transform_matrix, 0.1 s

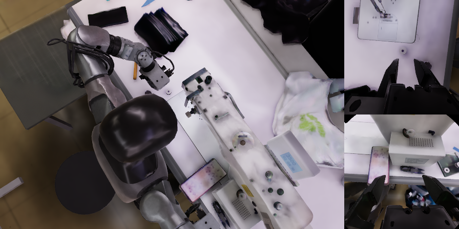R 76 -264 93, 67 6 -74, 8 -100 0, 81. L 181 189 40, 12 -48 -87, -99 -11 -8, 33. Camera 55 -92 1051, 10 16 -98, 85 -53 0
right matrix: 0.742 0.084 0.666 0.076 0.062 -0.996 0.057 -0.264 0.668 -0.001 -0.744 0.093; gripper: 0.081
left matrix: 0.062 -0.991 0.121 0.181 -0.870 -0.113 -0.480 0.189 0.490 -0.076 -0.869 0.040; gripper: 0.033

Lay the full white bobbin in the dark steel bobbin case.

right matrix: 0.742 0.085 0.665 0.076 0.063 -0.996 0.058 -0.264 0.668 -0.001 -0.744 0.093; gripper: 0.082
left matrix: 0.089 -0.988 0.123 0.185 -0.839 -0.142 -0.525 0.183 0.536 -0.057 -0.842 0.039; gripper: 0.034
